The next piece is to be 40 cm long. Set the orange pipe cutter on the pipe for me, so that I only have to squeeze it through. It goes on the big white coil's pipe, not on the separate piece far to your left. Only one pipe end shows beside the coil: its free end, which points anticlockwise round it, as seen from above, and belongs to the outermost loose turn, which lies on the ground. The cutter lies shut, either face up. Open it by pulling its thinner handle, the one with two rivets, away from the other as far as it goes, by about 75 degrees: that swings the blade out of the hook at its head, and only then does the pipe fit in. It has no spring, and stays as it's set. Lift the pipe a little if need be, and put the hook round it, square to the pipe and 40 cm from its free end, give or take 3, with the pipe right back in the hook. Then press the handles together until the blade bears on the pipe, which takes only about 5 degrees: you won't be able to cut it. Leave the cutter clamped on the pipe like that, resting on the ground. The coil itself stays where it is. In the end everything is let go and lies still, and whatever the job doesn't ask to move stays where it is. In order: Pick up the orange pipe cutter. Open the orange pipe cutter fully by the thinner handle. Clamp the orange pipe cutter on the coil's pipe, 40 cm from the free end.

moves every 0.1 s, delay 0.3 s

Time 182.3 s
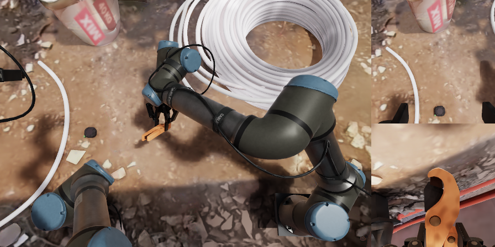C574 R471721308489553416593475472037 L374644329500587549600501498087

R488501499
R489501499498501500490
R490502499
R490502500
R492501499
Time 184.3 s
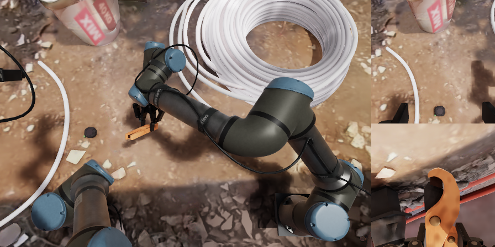C574 R458721308488550414592473472037 L374644329500587549600501498087

R497501499
R496501499
R496501499
R497501500
hold
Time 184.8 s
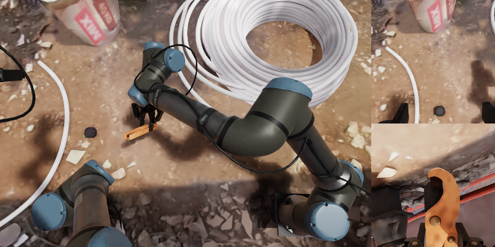C574 R457722308488549414592473471037 L374644329500587549600501498087

hold
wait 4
L506518502497499494500
L525562503488497476500
L556615498476492453500
L590643483463485435500
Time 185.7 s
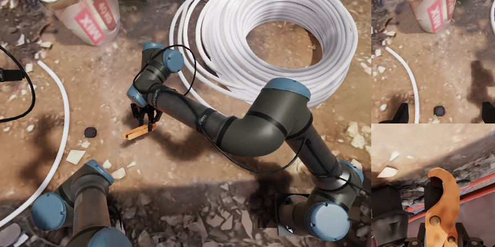C574 R456722308488549414592473471037 L375645329501588548600500498087

L567593484473489455500
L579577471466485453500
L594565459456480448500
L581555463461483456500
L568528467463485464500
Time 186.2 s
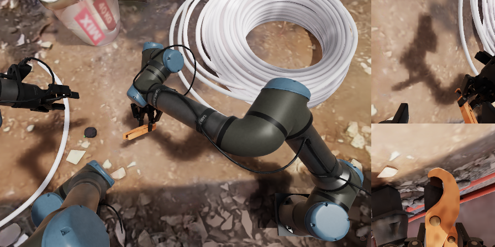C574 R456722308488549414592473471037 L401689324557581518577441525087

L559516470464486469500
L558514470463486469500
L524504488484494487500
L506501497496498497500
hold
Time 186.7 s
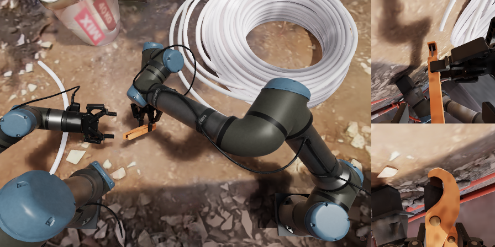C574 R456722308488549414592473471037 L439708306595530501515448584087

hold
hold
hold
L504502499501500500461
L508504498501500499461
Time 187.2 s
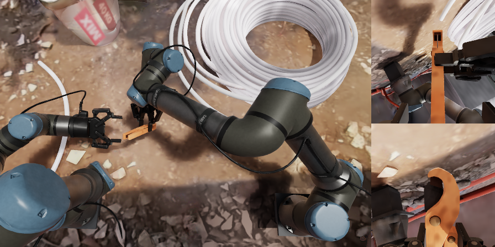C574 R456722308488549414592473471037 L440708305596527501513451586087

L510505497501500499461
L509504498501500500478
L508504498501500500493
L508504498
L507504498
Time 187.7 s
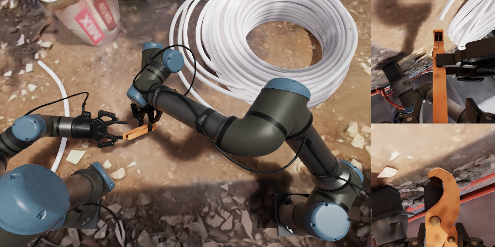C574 R456722308488549414592473471037 L443710305596526502512449585048

L506503499
L506502499
L504501499
L504501499501500500492
L503501500501500500492
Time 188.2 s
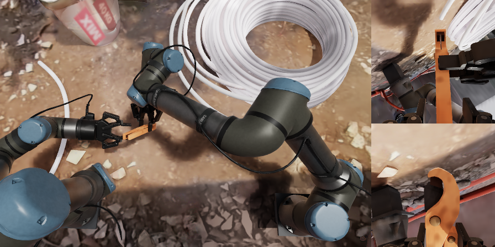C574 R456722308488549414592473471037 L446711304596526502512449585048

L505502500501500500492
L504501500
L504501500
L503501500
L503501500
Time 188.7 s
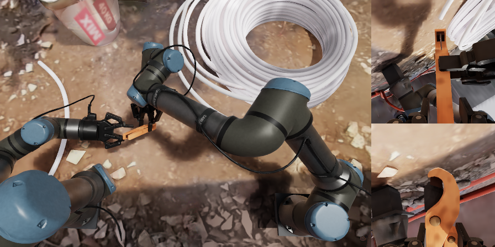C574 R456722308488549414592473471037 L448712304596526502512448584039

L503501500
L503501500
L503501500
L503501499
L503501499
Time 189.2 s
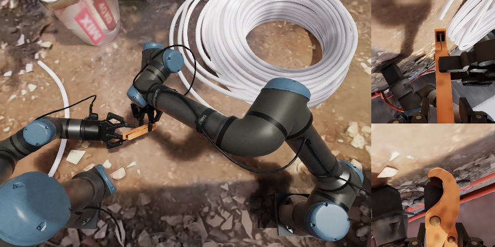C574 R456722308488549414592473471037 L449712304596526502512448584039

L503501500
L503500500
L503500500
L503500500
L502501500
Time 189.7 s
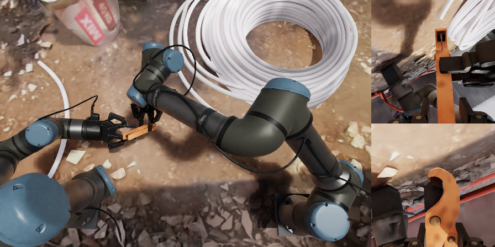C574 R456722308488549414592473471037 L450713304596526502512448584039

hold
L500500499499500500460
L500500499499500500460
L500500500500500500461
L500500500500500500477
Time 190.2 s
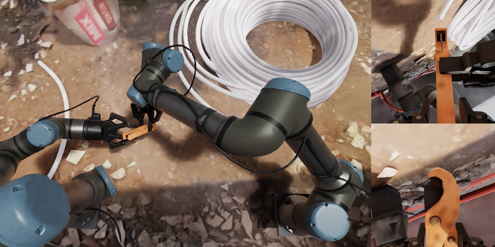C574 R456722308488549414592473471037 L451713304596526502512448585039

L500500500500500500479
L500500500500500500478
L500500500500500500478
hold
hold
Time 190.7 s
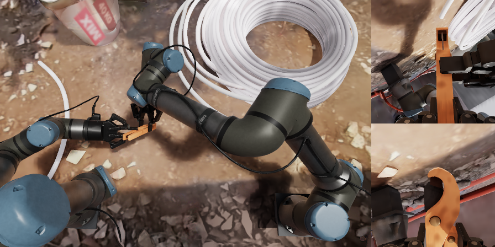C574 R456722308488549414592473471038 L451713304596526502512448585021

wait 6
R500500500499500500516
R500500500499500500516
R500500500499500500516
R500500500500500500513
hold
hold
hold
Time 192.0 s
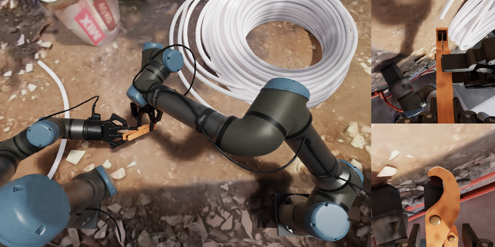C574 R456722308487548413592473471054 L451713304596526502512448585021

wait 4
R503493512
R506486523
R510485522
R513491510
R515494502
R515492502
R515491503
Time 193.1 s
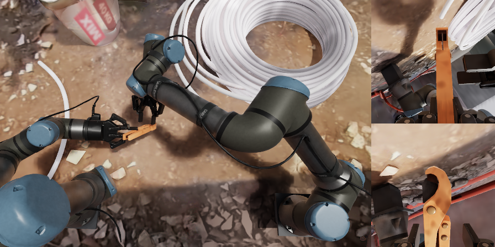C574 R460718313488548413592472472054 L451713304596526502512448585021

R515491503
R515491502
R514492502
R509494501
R508496500500500500494
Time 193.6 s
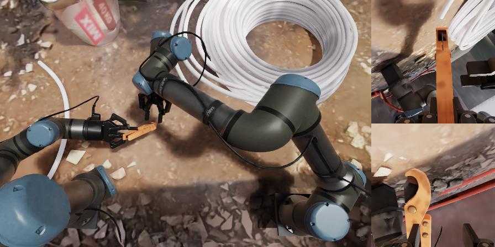C574 R466715314488548413592472472054 L451713304596526502512448585021

R509497498500500500494
R511496498500500500494
R510496498
R509496498
R508497498
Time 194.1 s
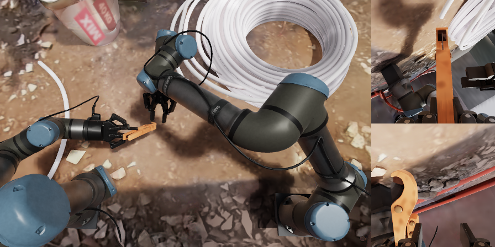C574 R471713314488548413592472472048 L451713304596526502512448585021

R507497499
R506497499
R506497499
R505497499
R505498500
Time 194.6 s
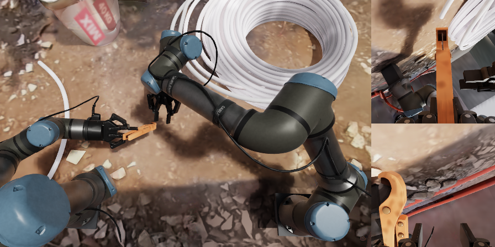C574 R475713313488548413592472472048 L451713304596526502512448585021

R504498500
R504498500
R503497499
R503497499
R503498500
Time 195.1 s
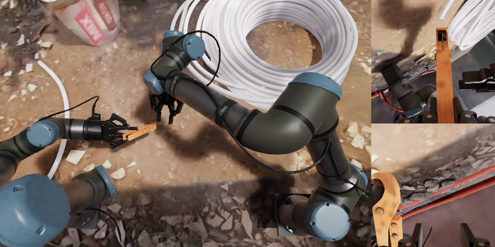C574 R477712312488548413592472472048 L451713304596526502512448585021

R503498500
R503498500
R503498500
R503498500
R503498500
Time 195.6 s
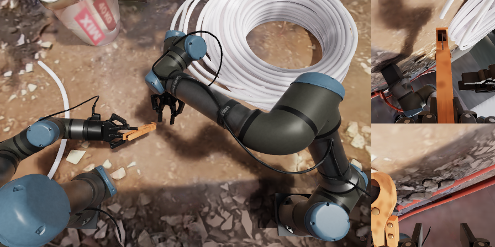C574 R478712312488548413592472472048 L451713304596526502512448585021

R503498500
R502498500
R502498500
R502498500
R502498500
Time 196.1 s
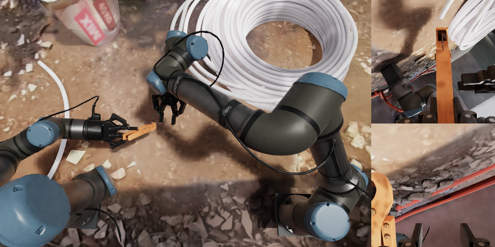C574 R479712311488548413592472472048 L451713304596526502512448585021

hold
hold
hold
hold
hold
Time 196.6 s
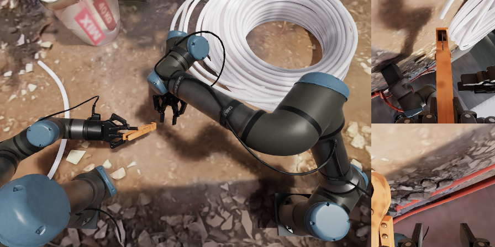C574 R480711311488548413592472472048 L451713304596526502512448585021

hold
R500501498502499501500
R501504493505494503500
R502508486510487507500
R503512480515479510500
R503515477519473514500
R501517478523467516500
R498518481526463518500
R494516485528460519500
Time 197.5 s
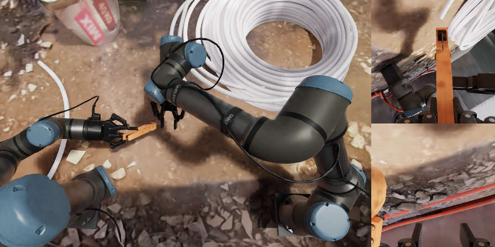C574 R481714306498560420598485486048 L451713304596526502512448585021

R489512489530457519500
R482505494531456519500
R475497497532456519500
R470488498532457518500
R467478497533459516500
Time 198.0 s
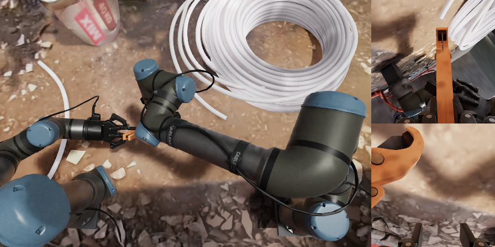C574 R478722299516593466585505553048 L451713304596526502512448585021

R466469496533462515500
R468463494531466514500
R471459492529471513500
R476458490526476511500
R481459489523481509500
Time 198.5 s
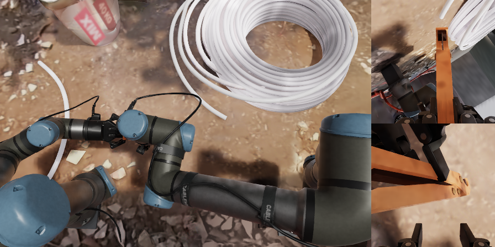C574 R463711298494597523537481591048 L451713304596526502512448585021

R486464489518485507500
R491472491514489506500
R495483494508494503500
R498494497504498501500
hold
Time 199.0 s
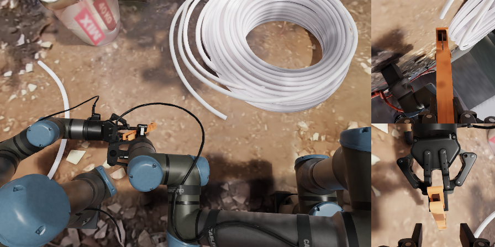C574 R455695295472583548515455588048 L451713304596526502512448585021

hold
hold
hold
R498506501500499500491
R497511502500499500491
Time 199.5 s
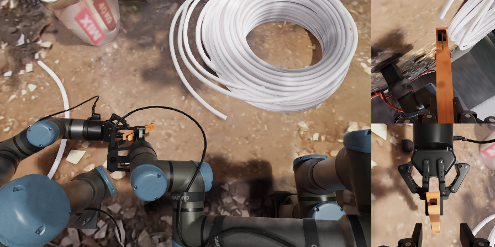C574 R454692294469580551513450586048 L451713304596526502512448585021

R497513503501499500491
R497512503
R497511504501499501500
R497510503
R498509503
R498508502501499500500
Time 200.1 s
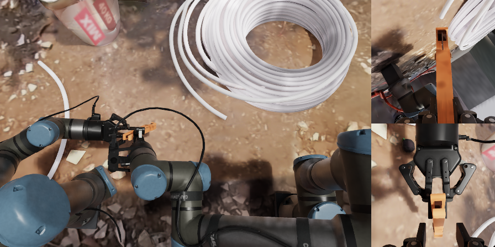C574 R453696295468579552512449585039 L451713304596526502512448585021

R499507502
R499506503
R498505503
R498505504
R498504503
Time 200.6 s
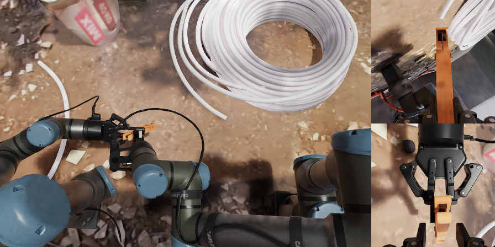C574 R452700295466579552512449585039 L451713304596526502512448585021

R498503503
R498503502
R499503502
R499503502
R499502502
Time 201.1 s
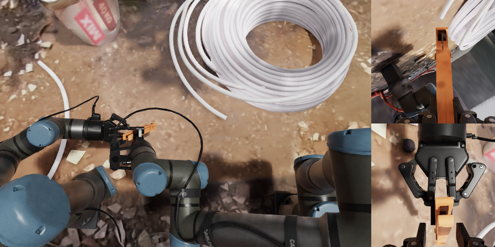C574 R451702297467579552511449585039 L451713304596526502512448585021

R499503502
R499502502
R498502502
R498502502
R498502502
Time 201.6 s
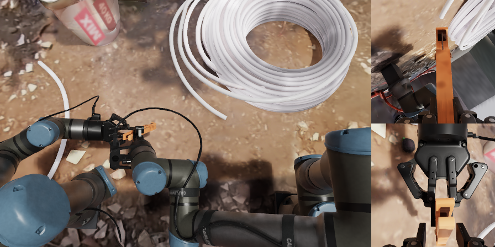C574 R451703297467579552511449585039 L451713304596526502512448585021

R499502502
R499502502
R499502502
R499502502
R499501501
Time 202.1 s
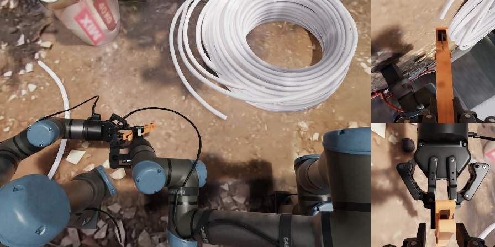C574 R450704298467579552511449585039 L451713304596526502512448585021

hold
R500500501500500500461
R500500501500500500461
R500500501500500500461
R500501499500500500476
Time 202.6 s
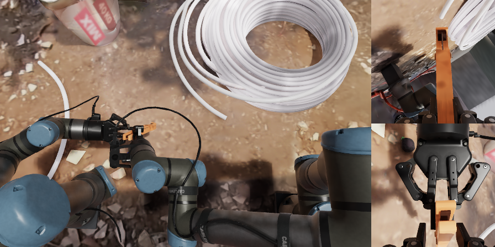C574 R450704298467579552511449585038 L451713304596526502512448585021

R500501498500500499479
R500501498500500499478
R500501498499500499479
R499502499
R499502499
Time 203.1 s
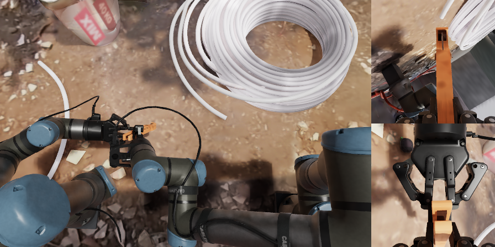C574 R450704299467578553512448585021 L451713304596526502512448585021

R499501499
R500501498
R500501498
R500501498
R500501498
R500501498
R500501498
R500501498
R500501498
R500501498
R502501498500498503490 L499501501499503495490
R504500497501496506490 L497502502499505491490
R504500497501496505490 L497502502499505492490
R504499497500497504490 L497502503500504493490
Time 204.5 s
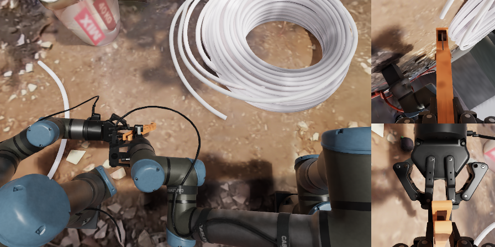C574 R450704299466578552512449585021 L451713304597525501512448585021

R504499497500497504490 L498502503499505492490
R505499497500496506490 L497503503499505490490
R503499498501496505490 L497502503499505492490
R503499498500497505490 L497502503500504493490
R503499498500497504490 L498502503499504494490
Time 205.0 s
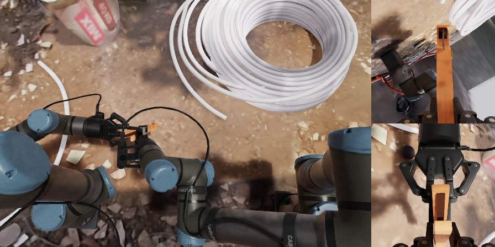C574 R452704298458575551512448585021 L450714304599512493512448585021

R504499497500498504490 L499502502499503494490
R503499498500498503490 L499502502499503494490
R502498498500498503490 L498502502500503494490
R502498498500497503490 L498502502500503495490
R502498498500498503490 L499501502500502497490
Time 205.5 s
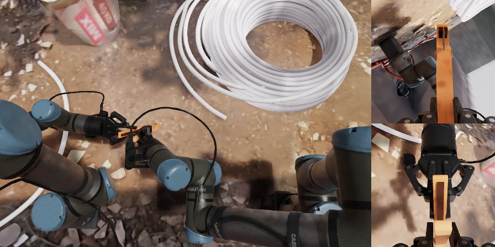C574 R454704298451571550512448585021 L449715305599501487512448585021

R502498498500498503490 L499502502500502497490
R502498499500499503490 L499502502500503496490
R502499498501498503490 L499502502500503495490
R502498499501498503490 L499502502499503495490
R502498498500498503490 L499502502499503495490
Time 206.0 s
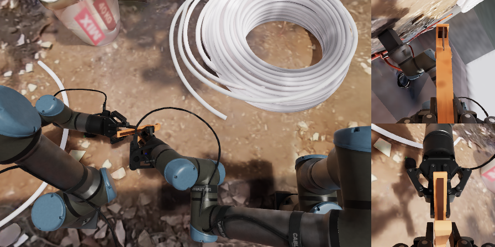C574 R455704298446569549511449585021 L449715306598493482512448585021

R502498499500498503490 L499502502499503495490
R502499498500498503490 L499502502500503495490
R501499499500498503490 L499502501500502497490
hold
hold
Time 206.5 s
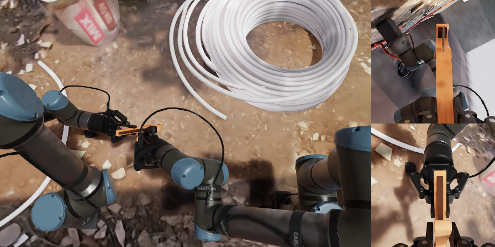C574 R456703297442566548511448585021 L448716306596485478512448585021

hold
hold
L500500501500500500521
L500500501500500500521
L500500501500500500521
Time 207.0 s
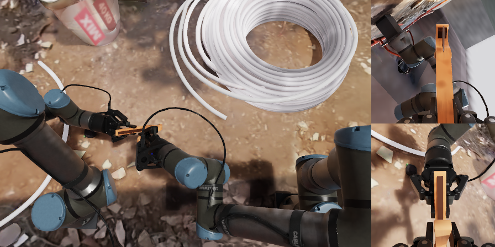C574 R456704297440565547511449585021 L448716306596484477512448585021

L500501500500500500513
L500501500
L500500500
L500500500
hold
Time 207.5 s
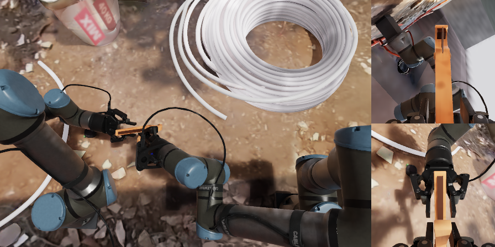C574 R456703297440565547511449585021 L448717307596484477512448585041

L500500500
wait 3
L494501501
L488502502
L484503504
L484503504
L486502503
L488500506
L490497510
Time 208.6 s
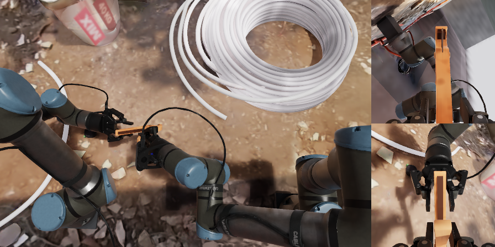C574 R456703297440565547511449585021 L443717308596484477512448585041

L491496513
L491495512
L491496511
L492496510
L495497510500500500488
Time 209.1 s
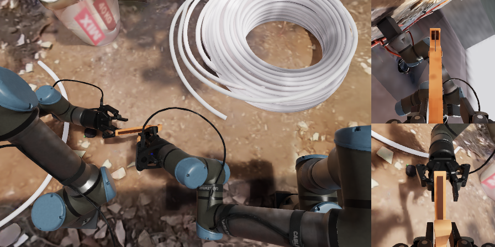C574 R456703297440565547511449585021 L439716311596484477512448585041

L497496509500500500488
L498496509500500500488
L498496508
L499497507
L499497506
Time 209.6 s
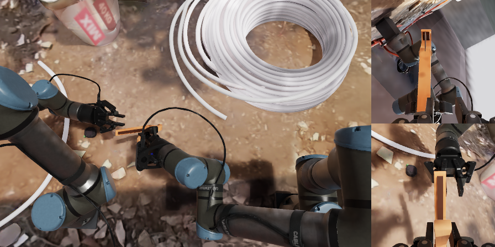C574 R456703297440565547511449585021 L436714316596484477512448585029

L499497505
L499497505
L499498505
L499498505
L499498504
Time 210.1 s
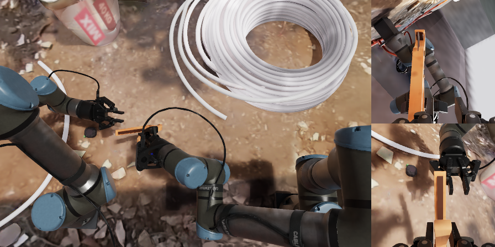C574 R456703297440565547511449585021 L436713319596484477512448585029

L500498503
L500499503
L500499503
L500499503
L500499503
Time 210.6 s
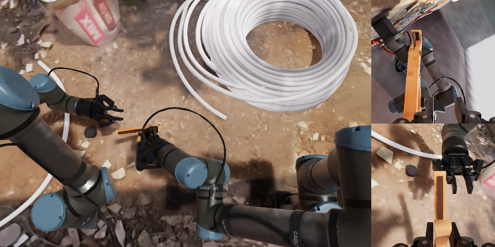C574 R456703297440565547511449585021 L435712321596484477512448585029

L500499503
L499499502
L499498502
L499498502
L499498503
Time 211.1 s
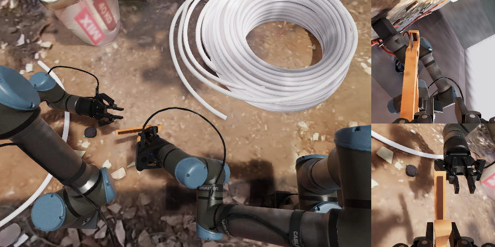C574 R456703297440565547511449585021 L435712322596484477512448584029

L500499503
L500499503
hold
hold
hold
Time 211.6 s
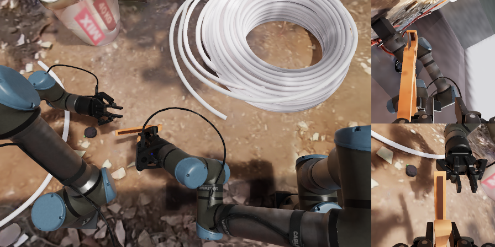C574 R456703297440565547511449585021 L435711323596484477512448584029

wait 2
L502500497503502501500
L507499489511507504500
L513500478522514509500
L516501470533520513500
L515503467541525516500
L511504471546529518500
L507503479548531519500
